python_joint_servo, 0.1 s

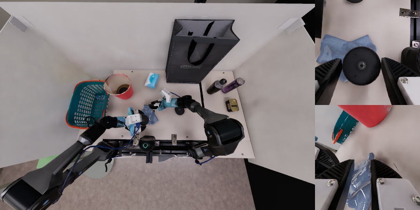R joints 16 107 -50 88 57 -88, 291 19 82, 4 89 -45, 65 -36 -67, 29. L joints -26 68 -32 -46 42 86, 179 74 86, 14 -60 -78, -98 -18 -4, 71. Camera 110 -25 690, 28 0 -96, 1 -100 0
right.servo_j([0.287, 1.864, -0.881, 1.532, 0.995, -1.535])
right.gripper.move(0.029)
left.servo_j([-0.445, 1.187, -0.553, -0.800, 0.729, 1.494])
left.gripper.move(0.071)

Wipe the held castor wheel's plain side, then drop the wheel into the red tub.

right.servo_j([0.288, 1.864, -0.874, 1.533, 0.991, -1.536])
right.gripper.move(0.028)
left.servo_j([-0.443, 1.184, -0.551, -0.797, 0.727, 1.496])
left.gripper.move(0.055)
